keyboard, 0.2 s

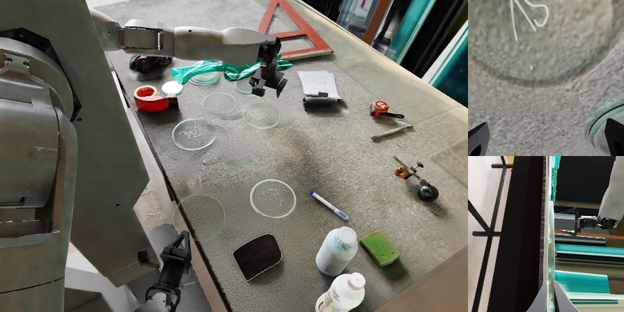R -139 798 385, 20 0 98, 0 -100 1, 5. L 138 734 972, 7 99 15, -89 -1 45, 89. Camera 804, 0 76 65, 100 0 0

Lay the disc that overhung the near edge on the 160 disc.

R> d1 x5 L> d4 f4 w2
